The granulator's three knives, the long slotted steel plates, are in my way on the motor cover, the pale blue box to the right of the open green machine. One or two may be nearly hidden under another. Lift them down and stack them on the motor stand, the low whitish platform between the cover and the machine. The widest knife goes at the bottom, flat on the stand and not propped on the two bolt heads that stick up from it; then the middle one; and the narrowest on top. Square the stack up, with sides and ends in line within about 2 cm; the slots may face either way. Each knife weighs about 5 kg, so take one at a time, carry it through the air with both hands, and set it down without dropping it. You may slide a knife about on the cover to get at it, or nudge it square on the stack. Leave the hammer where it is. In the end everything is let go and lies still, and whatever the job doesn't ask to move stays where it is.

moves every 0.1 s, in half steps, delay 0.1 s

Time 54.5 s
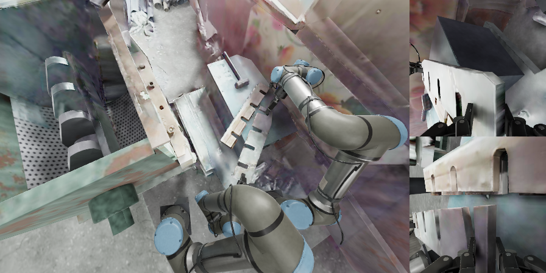C574 R615707349462572441544570556028 L570716249539555574483583447040

R470488492498496501490 L492484491502494499490
R467486491499494503490 L491484491501494497490
R465484490499494503490 L490482487501494497490
R465484490498494501490 L491482489501494497490
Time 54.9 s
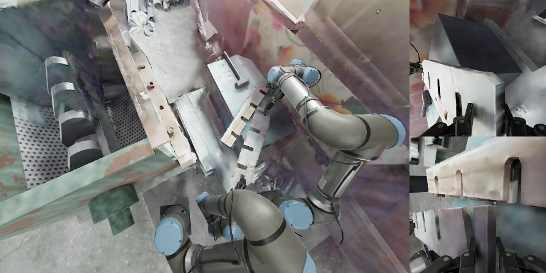C574 R611707349463571440542570557028 L568715247536556575484583446040

R469486490 L492484491
R470486492498496501490 L492486491502494499490
R469486490498496501490 L491486489502494499490
R465486490499494503490 L490484487501492497490
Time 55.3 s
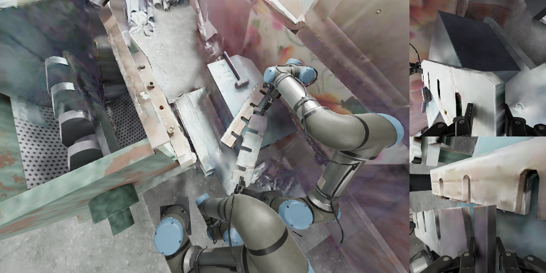C574 R606706347465571438540571558028 L567713244534556575486582445040

R475488491 L494486494
R475488491500496500490 L493486495501496497490
R473488492500496500490 L492486493502494499490
R465488490498494501490 L489484488502492499490
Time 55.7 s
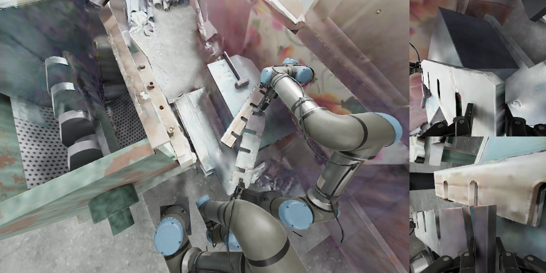C574 R601705346467571437538571559028 L565712242532556576487582444040

R473490492 L493488492502494499490
R473488492498496501490 L493488492501496497490
R470488492498496501490 L493488492501494497490
R464488488498494501490 L491486489501494497490
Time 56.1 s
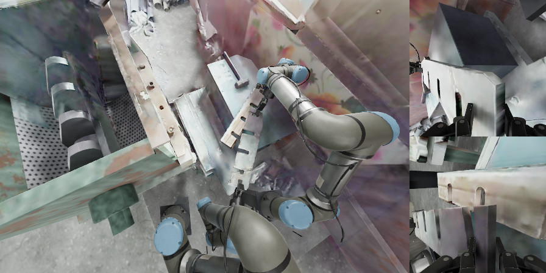C574 R596705345469570436536571560028 L563711239529557577489582444040

R472488491 L493488492
R472490491500496500490 L492488493502496499490
R470490492500496500490 L493488492502494499490
R465490490498494501490 L490486490502492499490
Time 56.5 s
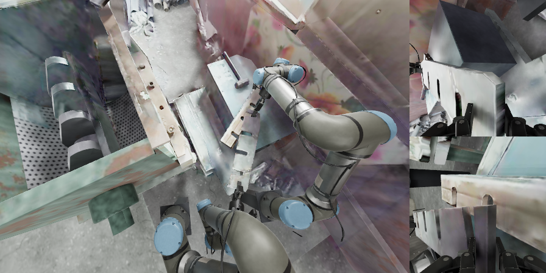C574 R592704344470570435534571561028 L562710238527557577490582443040

R473490492 L493488492501494497490
R472490491498496501490 L492488493501494497490
R470492492500496500490 L492488493501494497490
R464492488498494501490 L491488491502492499490
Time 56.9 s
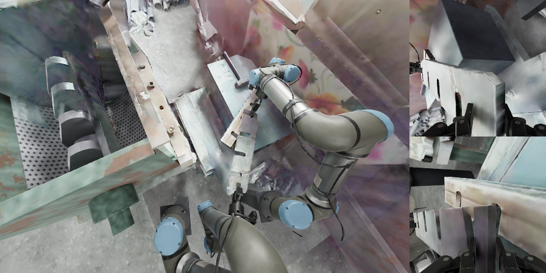C574 R587704343472569434532572562028 L560709235524558578492581442040

R473492492 L494488494
R472492491498496501490 L494488494502494499490
R472494491498496501490 L492488493
R464494488498494501490 L491488491501494497490
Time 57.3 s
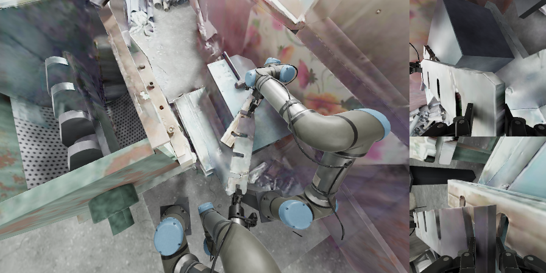C574 R582703342474569433530572562028 L559709234521558579493581442040

R475494491 L494490494
R475494491498496501490 L495490496501494497490
R474494490498496501490 L494490494502494499490
R466496489498494501490 L491490491502492499490
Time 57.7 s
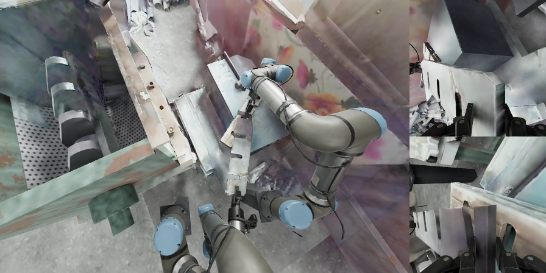C574 R577703340476569432528572563028 L557708231519558579495581441040

R465496487498494501490 L491490491502492499490
R466496489498494501490 L492490493501494497490
R468496488 L493490495501494497490
R466496489498494501490 L492490493502494499490
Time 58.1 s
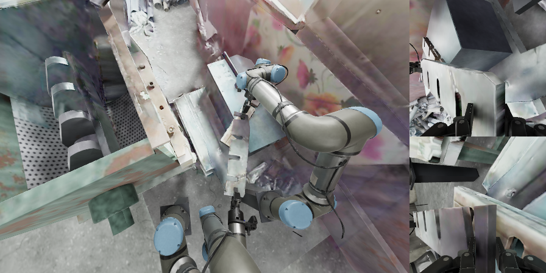C574 R572703339478569431526573564028 L556708230516559579497581441040

R465496487497494499490 L493490492502492499490
R469494490497494499490 L494488494502494499490
R471496489497496499490 L494490494501494497490
R471498489498496501490 L493490492501494497490
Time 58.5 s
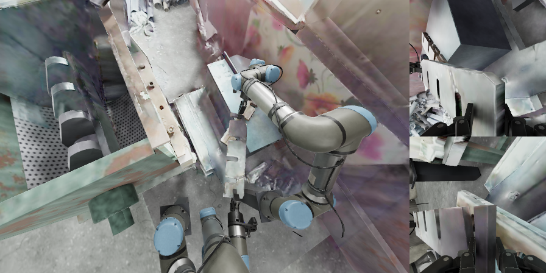C574 R567703338481568429523573564028 L554708228513559579499580440040

R469498490498494501490 L493492492501494497490
R469496490 L494492494502494499490
R469498490498494501490 L494492494502494499490
R471496489 L495492496502494499490
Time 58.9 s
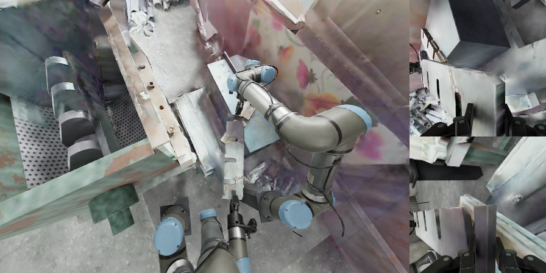C574 R562704336483568428521574564028 L552707226511560580500580440040

R469498490498494501490 L495492496501494497490
R471498489 L495492496502494499490
R471498489498494501490 L495492496502494499490
R471498489 L497492495502494499490
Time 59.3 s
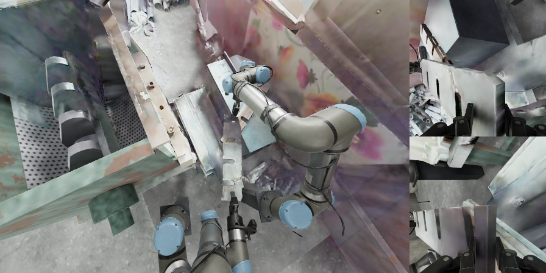C574 R557704335485567428519574565028 L551708224508560579502580440040

R469498490498494501490 L495492496501494497490
R471498489 L497492495503494496490
R471498489498494501490 L495492496503494498490
R470498487 L495494496502494499490
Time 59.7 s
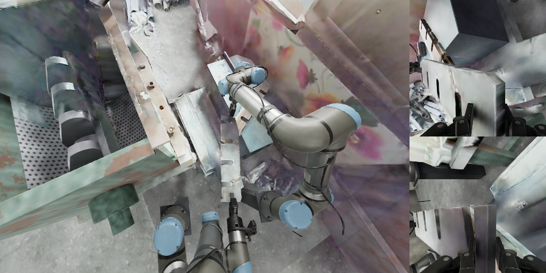C574 R552705333487567427517574565028 L550708223505560580504579439040

R471498489497494499490 L495494496
R471498489 L498494497501494497490
R470500487497494499490 L499496494502494499490
R470500487 L497494495502494499490
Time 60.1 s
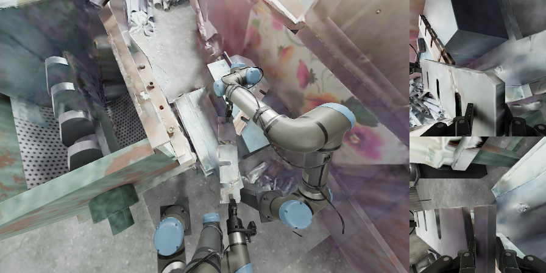C574 R547706332489567426515575565028 L549708221503561579506579439040

R470500487498494501490 L495494496502494499490
R468500488498494501490 L497494495503494496490
R468500488498494501490 L497496495503494496490
R470500487500494500490 L498496497502494499490
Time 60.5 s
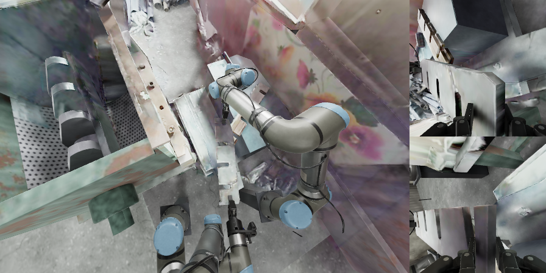C574 R542707330492566426512575565028 L547708219500561579508579439040

R470500487500494500490 L498496497502494499490
R467502486498494501490 L498498497502494499490
R469502485497494499490 L497500495502494499490
R469502485498494501490 L497498495502494499490
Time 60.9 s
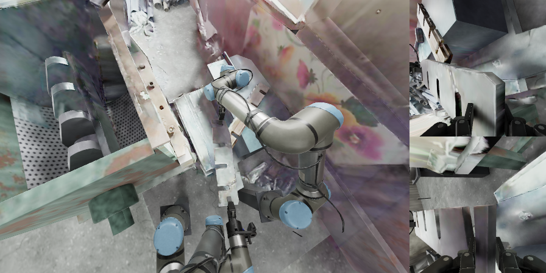C574 R537708328494566425509575566028 L546709218497561579510579439040

R468502484498494501490 L499498494502492499490
R477502488 L500498496
R475502489497496499490 L501500497
R475502489499496498490 L500500496501496497490
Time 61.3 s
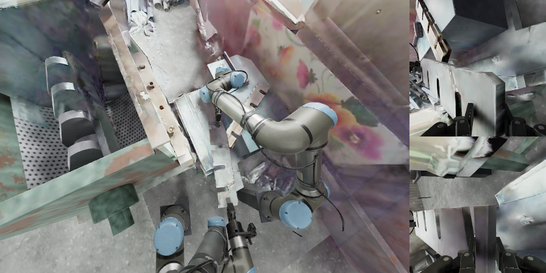C574 R532709326497566425507575566028 L545710216493561579512579440039

R467504486500494500490 L497504495502494499490
R477502488 L498502497502494499490
R477504488498496501490 L501502497502496499490
R478502489498496501490 L501502497502496499490
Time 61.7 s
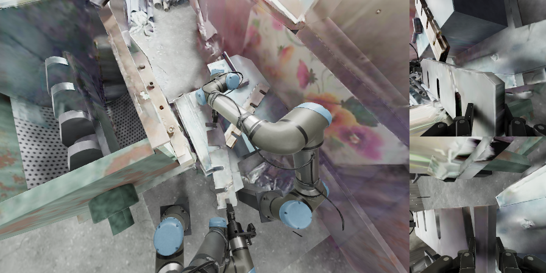C574 R528710325499566425505575566028 L544711215491561579514579440039

R474504487498494501490 L501504497
R477502488 L499504498502496499490
R481502490499496498490 L502504499502496499490
R482502489 L502504499
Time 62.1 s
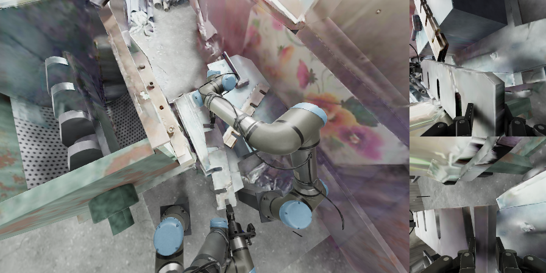C574 R524712323501566425503575566028 L544713214490561578515579440039

R483502491497496499490 L502504499500496500490
R485502490 L501504497
R486502492
R489500492500498500490 L502502499502498499490
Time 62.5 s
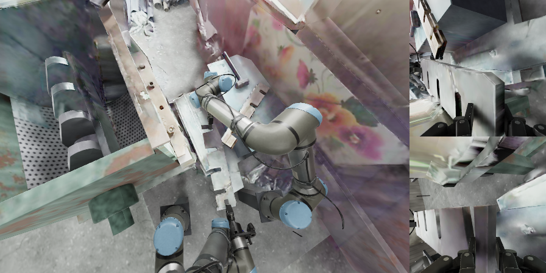C574 R522713322503565424501576565027 L544714213488562578516579440039

R489500492 L503502501
R489500492 L503502501
R492500493 L503500501502498499490
R492502493500498500490 L503500501
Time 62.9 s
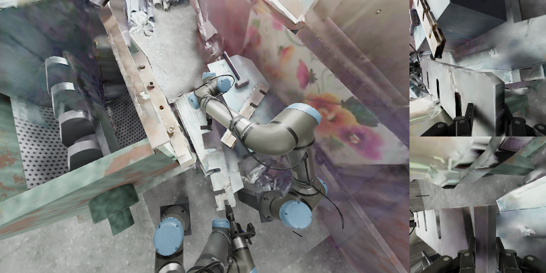C574 R520714321503566425501575566028 L543715213487561578516579441039

R492500493 L503502501
R494500494
R494498494
R494500494 L502498503502498499490
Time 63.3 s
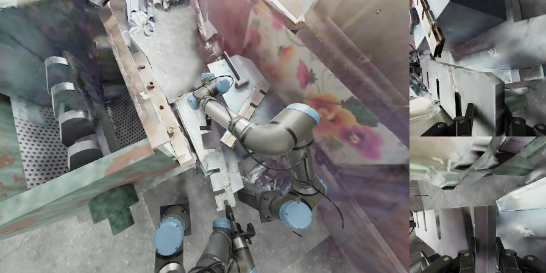C574 R519714321504566425500575566028 L543716213486561578517579441039

R493500492498498501490 L502500503
R493500492 L502500503
R493498492 L503500501
R494498494 L503500501
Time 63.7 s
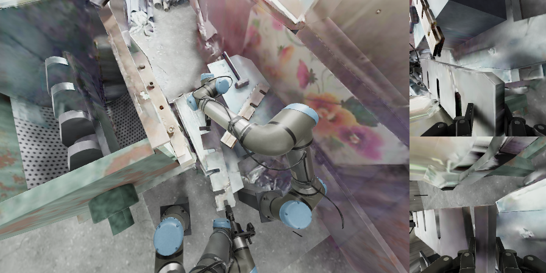C574 R519715321504566425499575566028 L543716212485561578518579441039

R493498495 L503500501
R493498495 L503500501502498499490
R493498495499498498490 L503500501
R494498494 L504500503
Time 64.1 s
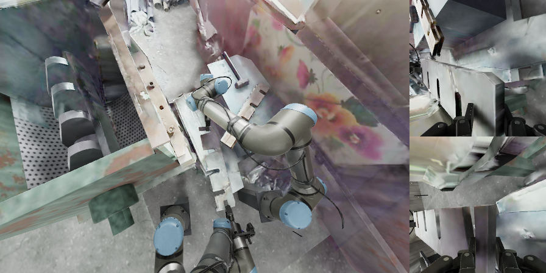C574 R518716320504566425499575566028 L543717212485561578518579441039

R495498496
R497496495 L504498503
R497496495 L504498503
R497496495 L504498503
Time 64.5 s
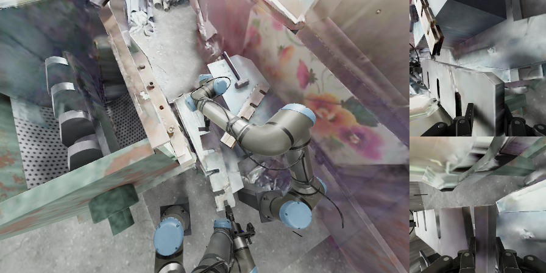C574 R517716320505566425499575566028 L543717212485561577518579441039

R498494497 L504496503
R498494497 L502496503
R498494497 L502496503
R498494497 L504496503
R498494497 L504496503
R498494497 L504496503
R498494497 L502496503
R498494497 L504496503
R498494497 L504496503
R495498496 L504500503500498500490
R492500493 L504502503
R488506491498498501490 L503508501
R485508490 L500510500503498501490
R482514489498496501490 L502516499503496501490
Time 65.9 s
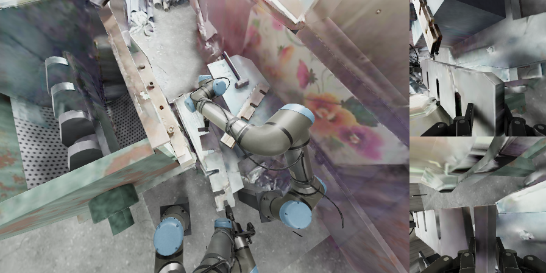C574 R516717319506566425498575566028 L543718212484562577519579441039

R482516487498494501490 L504518500503494501490
R482520487498494501490 L507522501
R484522488 L506524499500496500490
R488518491500496500490 L504520500
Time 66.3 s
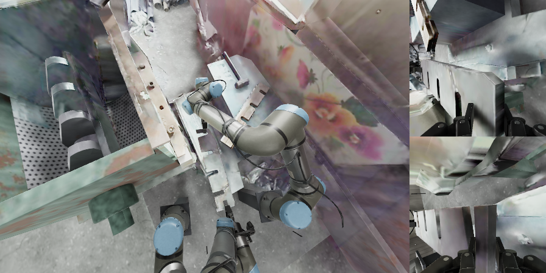C574 R513721318508566425496575565027 L544722211481561577520579442039

R491518491 L506520499500496500490
R491520491 L507524501
R492526491498496501490 L509528500502496499490
R494528490 L509530500
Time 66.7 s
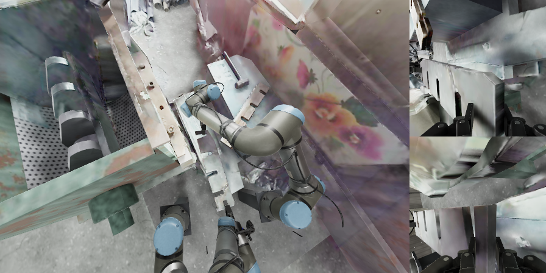C574 R512726317509566425494575566028 L544727211479562576521579442039

R496528489 L510528501503496501490
R497528490500498500490 L510530501
R498522492 L508522502
R499522494 L508524502500498500490
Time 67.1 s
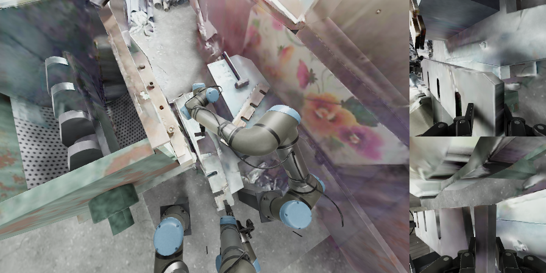C574 R511731316510566425492575565028 L546732210477561576522579443039

R501524493497498499490 L511524503
R501530493 L513530502
R501522493 L508524502
R501522493500498500490 L508524502501498502490
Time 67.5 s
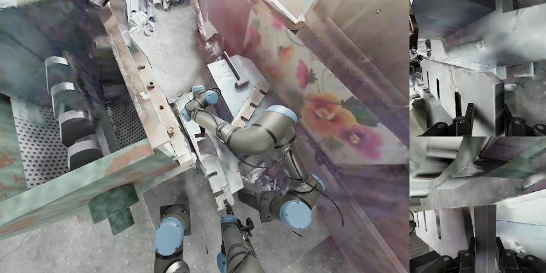C574 R511736315510565425492576565028 L547737210477561575522579443039

R501524493 L511526503
R503530494498496501490 L513530502
R503522496 L509524504
R504522495 L511524503
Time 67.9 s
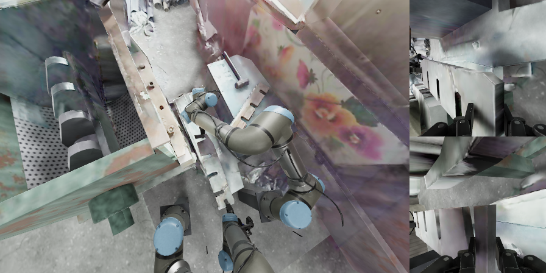C574 R512742315511565425490576565028 L549743210475561575522579443039

R504522495 L511524503502498499490
R506528494 L514530504
R506524494 L511524503
R507524496500498500490 L509524504501498502490
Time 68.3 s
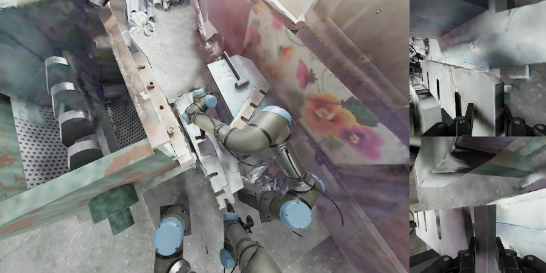C574 R512746314511565425490576565028 L550747210475561575523579443039

R507524496 L509524504
R507528496 L512530505
R504524495 L509524504
R507524496 L512524505
